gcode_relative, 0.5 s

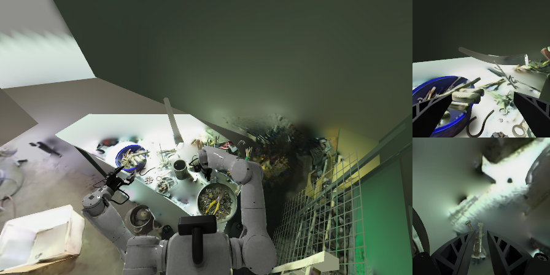R 484 -51 47, 0 0 -100, 99 14 0, 16. L 463 426 212, 90 -33 -27, -34 -94 1, 90. Camera -84 -28 1147, 64 -2 -77, -4 -100 -1

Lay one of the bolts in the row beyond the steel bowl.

T1 G91 G1 X-0.5 Y-0.5 Z-20.2 A0.0 B0.0 C0.0 S15.6
